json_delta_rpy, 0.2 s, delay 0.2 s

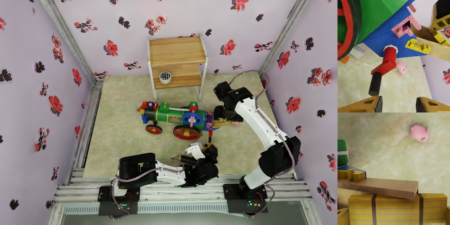R 308 -234 186, 21 -20 -96, -18 -97 17, 75. L 189 -136 134, 90 -38 -20, -10 -64 76, 31. Camera -129 44 961, 53 1 -85, -1 -100 -2

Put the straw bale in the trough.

{"right": {"grip": 0.95}}
